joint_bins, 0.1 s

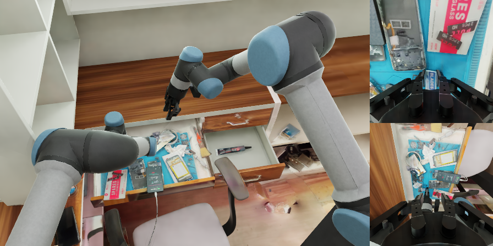R joints -168 -34 82 -145 -71 111, 681 -37 501, 4 34 -94, -99 14 1, 42. L joints -207 3 49 -142 -90 -195, 746 175 199, 0 0 -100, 21 98 0, 24. Camera -119 229 1431, 59 -25 -77, -39 -92 0

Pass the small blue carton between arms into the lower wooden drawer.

128 128 128 128 128 128 125 128 128 128 128 128 128 0
